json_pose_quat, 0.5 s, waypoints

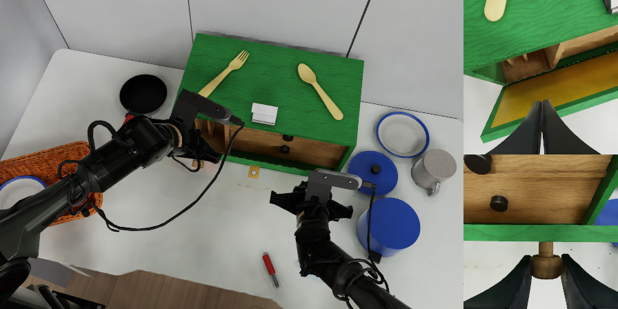R 352 -152 153, 75 0 -66, 0 -100 -1, 26. L 378 101 242, 50 -17 -85, -32 -95 0, 0. Camera 12 -48 990, 42 8 -91, 20 -98 0
{"right": {"position": [0.352, -0.152, 0.153], "rotation": [0.004, -0.910, 0.004, -0.414], "gripper": 0.026}, "left": {"position": [0.378, 0.101, 0.242], "rotation": [0.045, 0.949, -0.155, 0.272], "gripper": 0.000}}

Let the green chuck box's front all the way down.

{"right": {"position": [0.343, -0.154, 0.145], "rotation": [-0.002, -0.907, 0.006, -0.421], "gripper": 0.022}, "left": {"position": [0.378, 0.102, 0.242]}}
